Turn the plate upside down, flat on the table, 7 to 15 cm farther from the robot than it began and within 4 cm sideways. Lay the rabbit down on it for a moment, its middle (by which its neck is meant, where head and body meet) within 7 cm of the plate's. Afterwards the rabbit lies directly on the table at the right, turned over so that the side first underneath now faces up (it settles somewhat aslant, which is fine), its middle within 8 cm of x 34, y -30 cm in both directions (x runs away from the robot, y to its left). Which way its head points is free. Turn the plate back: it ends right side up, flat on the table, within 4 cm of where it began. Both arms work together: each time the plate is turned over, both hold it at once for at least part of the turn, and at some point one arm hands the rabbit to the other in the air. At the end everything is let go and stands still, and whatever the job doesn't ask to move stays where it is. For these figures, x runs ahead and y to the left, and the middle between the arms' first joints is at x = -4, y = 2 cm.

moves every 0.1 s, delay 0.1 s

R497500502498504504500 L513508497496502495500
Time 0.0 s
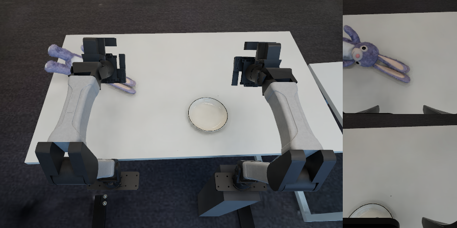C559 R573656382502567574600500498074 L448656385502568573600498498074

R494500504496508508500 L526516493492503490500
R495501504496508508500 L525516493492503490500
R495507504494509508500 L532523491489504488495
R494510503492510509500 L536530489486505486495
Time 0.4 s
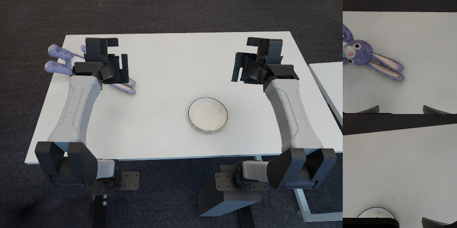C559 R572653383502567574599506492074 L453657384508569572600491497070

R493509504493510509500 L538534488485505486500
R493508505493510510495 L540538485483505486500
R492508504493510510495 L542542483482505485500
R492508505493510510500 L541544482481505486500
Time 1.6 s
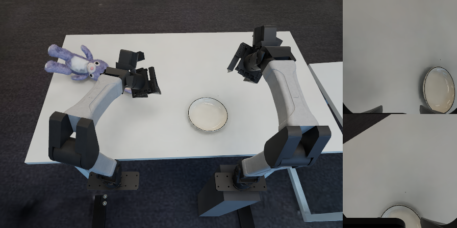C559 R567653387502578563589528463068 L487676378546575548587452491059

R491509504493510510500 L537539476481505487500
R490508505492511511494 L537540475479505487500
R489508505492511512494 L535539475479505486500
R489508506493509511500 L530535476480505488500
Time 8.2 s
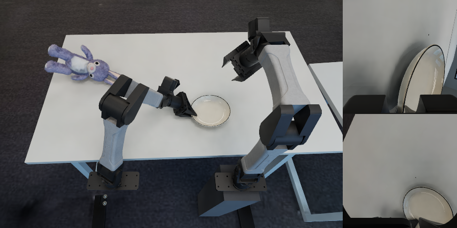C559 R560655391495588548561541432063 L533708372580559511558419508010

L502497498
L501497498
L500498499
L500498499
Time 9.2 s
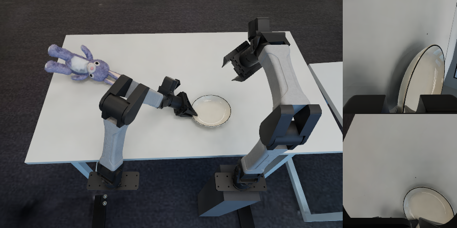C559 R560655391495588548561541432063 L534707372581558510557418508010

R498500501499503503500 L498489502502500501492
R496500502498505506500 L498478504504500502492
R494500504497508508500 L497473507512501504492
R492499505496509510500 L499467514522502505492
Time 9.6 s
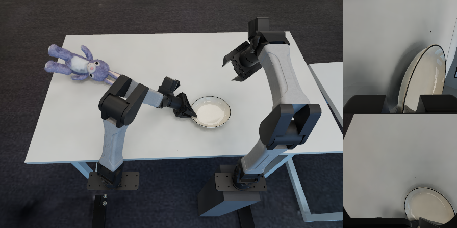C559 R559655392495588547557541429063 L533707369579561508560421510009

R492499505496510511495 L500464521529502506492
R491499506496510511495 L500464523532502507492
R491498505496510511500 L498466526532502508492
R492498506496510511500 L496468527532502509492
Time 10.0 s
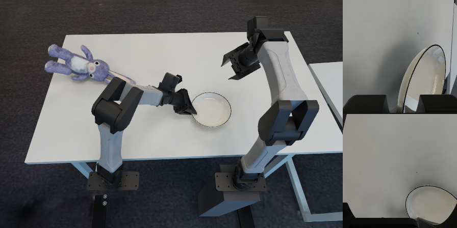C559 R557656393492590543549541423056 L532701372576563517564424493009

R492498505496510512500 L495469528532501509492
R492499506496510512500 L494468529533501509492
R491499505496510512500 L494467530533501509492
R491499505496510512500 L493466530533501509492
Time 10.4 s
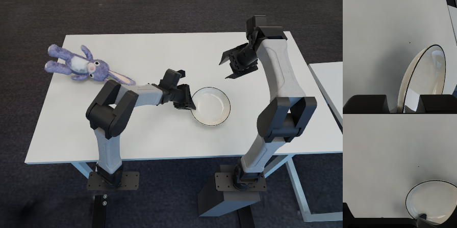C559 R555655394488591540538542417057 L531697376571564529570434473009

R491498505496511512500 L493466531533501510492
R492498505496511511500 L493465532533500509492
R492498506496511511500 L492463533533500509492
R492498506495510511500 L491463533533500509492
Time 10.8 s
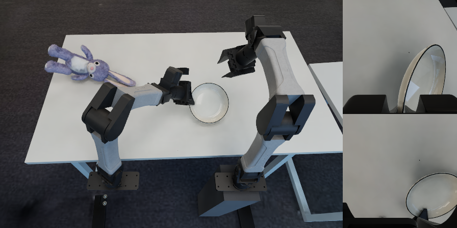C559 R552655396484591538524541412057 L529693382567561543574452453009

R492499506495510512500 L490464532533499510492
R492499506496510512500 L489466530533499510492
R492499505496511512500 L488468528532499510492
R493498505495511512500 L485472525530498511492
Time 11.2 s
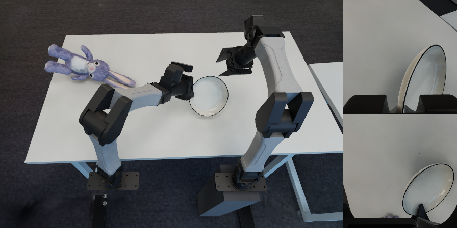C559 R550655397479591536513539409057 L529686390565551557574473439009

R495500504496508509500 L484481517521497510492
R496500504496507508495 L483486514519497510492
R496500504497507508495 L485486514519497509492
R496499504497507508500 L486484513519497508492
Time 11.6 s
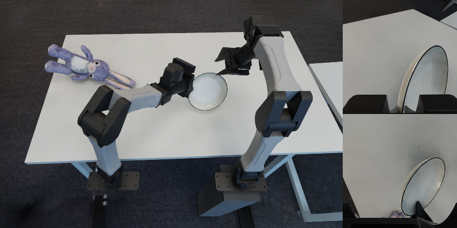C559 R549655398476591534505536407052 L527684394563545563574488434009

R497499503498506507500 L487484511515496507492
R497500503497505506500 L487484510515496506492
R497501503497505507500 L487483511516496506492
R497501504497506507500 L487482512518496506492
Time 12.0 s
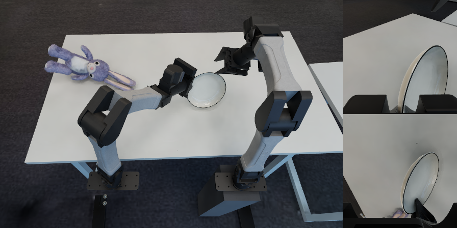C559 R548655398473590533498534406052 L527683396563540567573499432009

R497500504497506507500 L486483511516495507492
R498501503498504505500 L487486508512495506492
R499501502499503504500 L487487506509495504492
R500501502499502503500 L488487505507495503492
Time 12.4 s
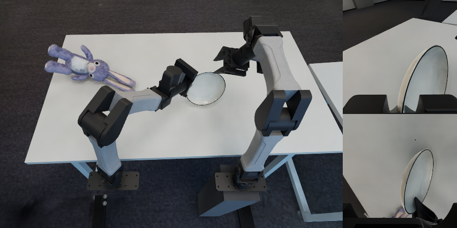C559 R547654399471590533493532406052 L526681398562536570572510431009

R500501501499502503500 L489487505506494502492
L489486505505494501492
R501502501 L490486505505494501492
R501502501 L491487504505495501492
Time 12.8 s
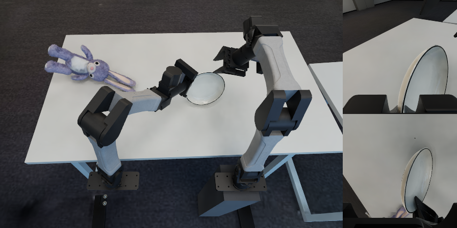C559 R546654399470590533492532406052 L525680398561535571572512432009

R502503501 L493491503503496501492
R502503500 L496497502
R502504500
R501504499 L500503499
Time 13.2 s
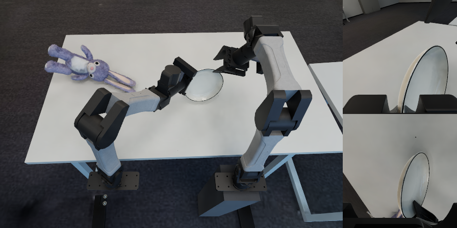C559 R547654399469589533491532406052 L523677399558533575575515435009

R500504499 L501502499
R500503499 L501503499
L501502499
L500502499
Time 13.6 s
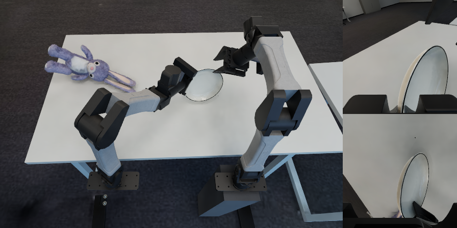C559 R547654399469589533491531406052 L523677399558533575575515435009

L500502499
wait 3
R498512504498502499500
R497524509496504498500
R497523507496504498500
R497525507496504498495
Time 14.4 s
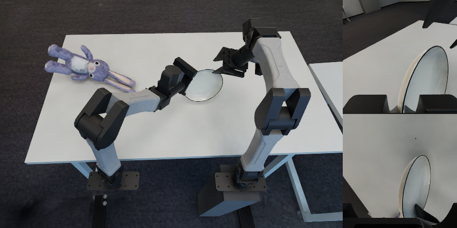C559 R547660402470590531488529405052 L523678399558533575575515435009

R494520507498502498495
R493519507
R493519505498501498500
R495515503498501498500
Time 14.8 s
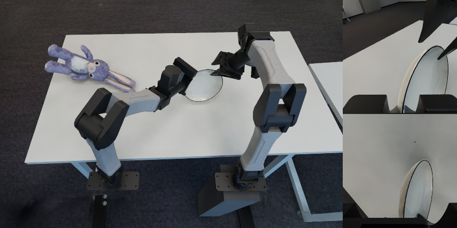C559 R546665404471591530486527405046 L523678399558533575575515435009

R495511503
R495509503
R494510503
R494511502
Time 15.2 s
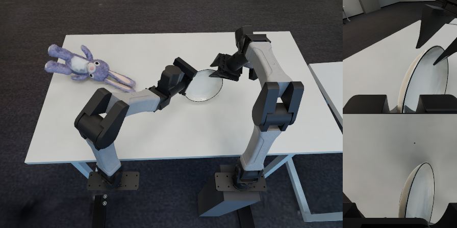C559 R546669405472591530485527405046 L523678399558533575575515435009

R494511502
R494510502
R495507501
R496505500
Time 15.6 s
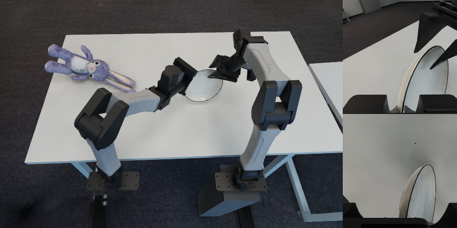C559 R545671406472591530485526405046 L523678399558533575575515435009

R496503500
R496502500
R496502500
R496502500
R497502500
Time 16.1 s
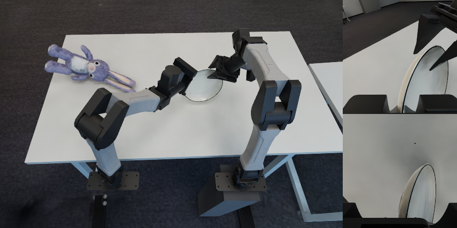C559 R544672406472591530485526405046 L523678399558533575575515435009

hold
hold
hold
R500500500500500500460
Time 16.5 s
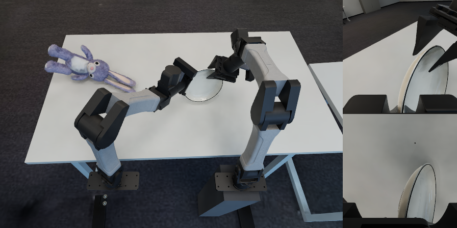C559 R544672406473592529486526405046 L523678399558533575575515435009

R500500500500500500460
R500500500500500500468
R500500500500500500488
R500499501501500500489
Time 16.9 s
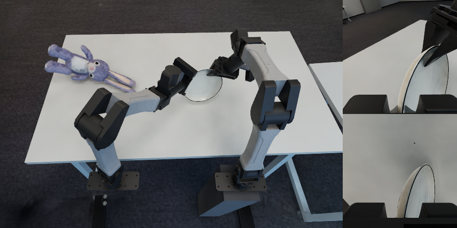C559 R544672405473592529486526405012 L523678399557533575575515436008

R500499501501500500489
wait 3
L502500500
hold
hold
L502500500
L502500500
L502499500
L502499500
L502499500
L502500499
L502499499
L502499500
R504494500508501501490 L505496501508501500493
R508489500515501502490 L509492502516501501493
R512485497520501502490 L513490501521501502493
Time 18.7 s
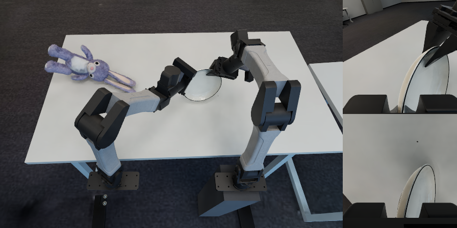C559 R543672406472589535486532406012 L522678400556530577576518438009

R513484494520500502490 L517489498523502504492
R514487493519500502490 L517492496523502505492
R513490493519499502490 L516495496523501507492
R513492492519499502490 L516497495522501507492
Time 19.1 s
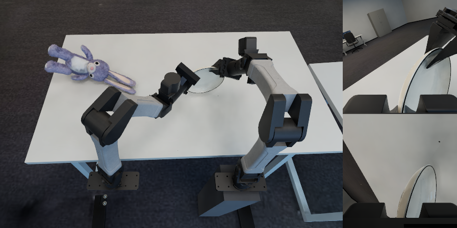C559 R547666407469573560484558420012 L525672404556507583576536446009

R514492492519500502490 L517498495522501508492
R510495492513499502490 L514500493517501507522
R507497492507499501490 L510503492512501507522
R504498494505499500490 L506505491508500506534
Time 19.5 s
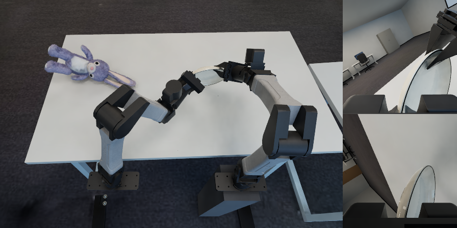C559 R550666407469562572482571432010 L531666402558488580575547453032

R503491495506499501490 L496518497504497509513
R503484497506498502490 L484525493502494510512
R502482496506498502490 L478531485500494510500
R500484496509498500490 L473532481499494510512
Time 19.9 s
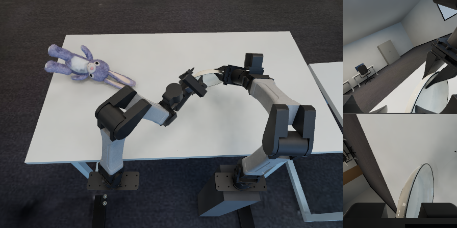C559 R551668406469561573482572433010 L532665400561483578574549453048

R496486496512498498490 L473525481499493509508
R495487495513498497490 L474514484500493507500
R495486495511498497490 L476508487501493506500
R493485495510497498490 L477509491500493506500
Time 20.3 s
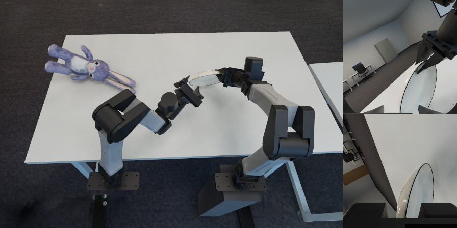C559 R552670407472555579482578440010 L528670393562486577571551452057

R492483496509497499490 L479512494500492506500
R492483496510497498490 L480512497498489505500
R491484496512498497490 L480512499496486504500
R490485496514498496490 L478510501494484503500
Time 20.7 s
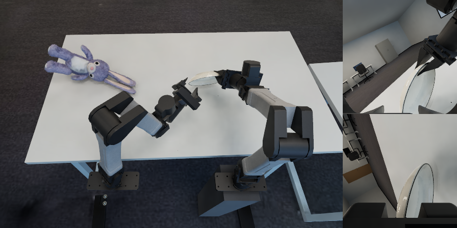C559 R551672407474550582485582445010 L526669390561486578572551453057

R491488496513498496490 L476511502493483502500
R493488497511498497490 L477511503493483501500
R495486497508498498490 L479512503495486502500
R496485498505498499490 L482512503496488503500
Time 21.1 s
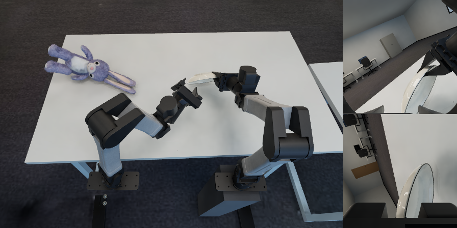C559 R549673407476542588488588455010 L524669389554488583577547457057

R496484498504497499490 L483512503497490504500
R496483498505497500490 L485511502498491505500
R496483498505497500490 L486511502498492505500
R496484498504497500490 L486511502498493505500
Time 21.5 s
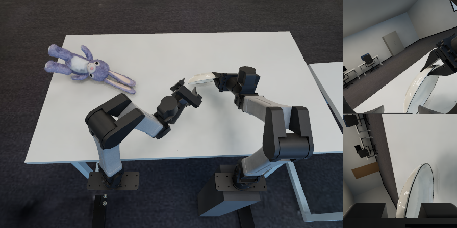C559 R549673407476542588489588455010 L523669390552488585578546458057

R496486499504497501490 L487510502498494505500
R496490500502498501490 L489508501499495504500
R497495500 L492505501500496503500
R499495501 L496502501
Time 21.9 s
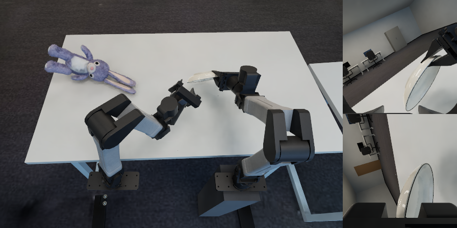C559 R548670406475539588489590457010 L521671390548491587579547461057

R500496501 L499501500
R500496502
R500497502
R500497502
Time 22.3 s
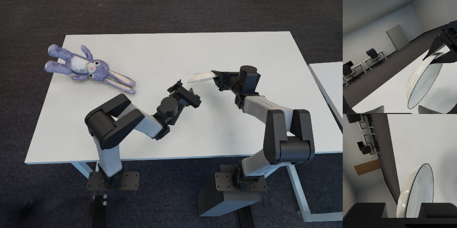C559 R548670406474539588489590457010 L520671390546492588579549463057

R500496502
R500497502
R500496502
R501496502
R501497502
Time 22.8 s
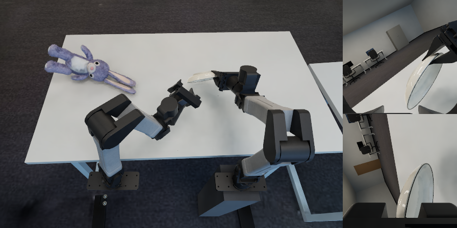C559 R548669406474539588489590457010 L520671390547492588579549463057

hold
hold
hold
R500505501502502497490 L495500501498497498500
R498511500504505493490 L490500503496494497500
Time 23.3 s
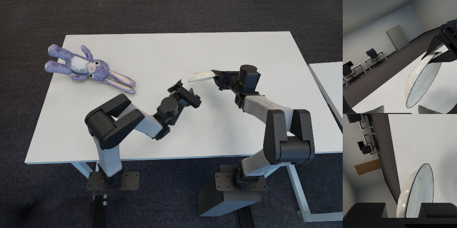C559 R548669406474539589490590458010 L520671390546492588579549463057

R498517500505506490490 L486499503494491495500
R500531496502508488490 L483496504494489493500
R504544493499509488490 L472492508493484490500
R506549493497509488490 L463492512492480488500
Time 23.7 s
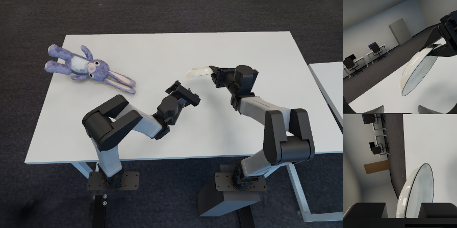C559 R545665408479528594494595470010 L516673391540497592582546466057

R507548494495507491490 L455490517493478486505
R508549493494505493490 L450488521494477485505
R508545492494504495490 L455489520495479487500
R507538488494498494516 L457489519497481487500
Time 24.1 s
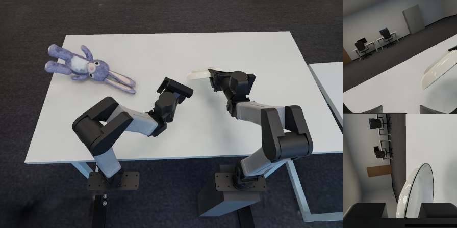C559 R545670408485525596498597475010 L503673394519503598591536481062

R507532485494492493516 L458487520498482487500
R505526482495487492515 L455486522499481487500
R506532479490490492511 L454484523500482487500
R505536476486493492513 L456482524501482487500
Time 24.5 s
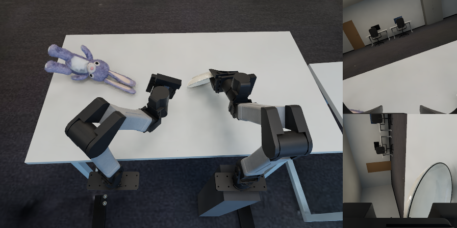C559 R546671406480525595502597475030 L491674398504507600595530494062

R503539476484496493505 L456480525501483487500
R505536482487498494500 L470479520503488489500
R507534484488499495515 L470478520504488489500
R508536483486500494514 L467480521504487489500
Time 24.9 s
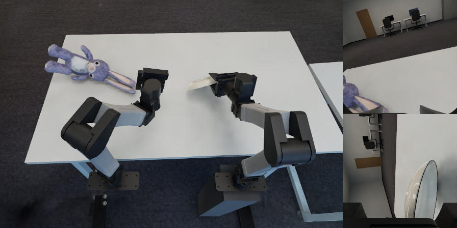C559 R546674402476535591507594466044 L478674402489510599597523508062

R509538481484500494505 L458480524504485489500
R508531486488500495500 L468481520504488490500
R509528488491500495515 L469483520504488491500
R509529488490500495515 L467484521504488491500
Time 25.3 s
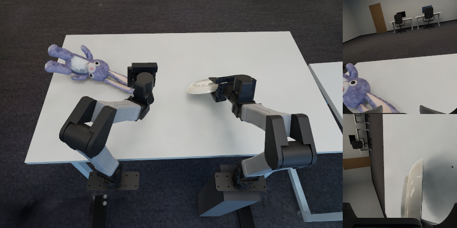C559 R546680398476545586510589456063 L467672407477511597596517521062

R509534485488500495505 L458484525503485491500
R508530488490500495500 L468488520503488492500
R509531488492500495506 L469491521503488493505
R509535486491501495506 L465495522502488493505
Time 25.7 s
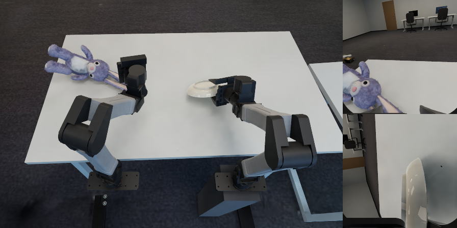C559 R547683396477550583512586451071 L457669411467511594594510532064

R510542484489501495500 L456496525502485493500
R509542484489501496500 L466494520503488494500
R510548482487501495500 L468494520503488493500
R510554481485501495500 L464495521502488493500
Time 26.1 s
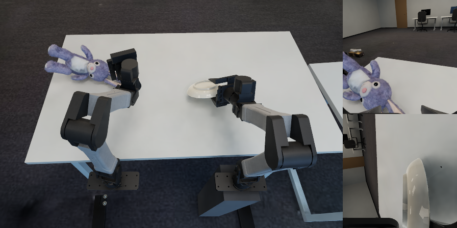C559 R547683396477550583512586451074 L446669415457512589590507543067

R510560480483501495500 L455495524503485492500
R510557480484501495500 L465495519503488494500
R510554479483501495500 L466495519504487494500
R510552479483501495500 L463496521504486494500
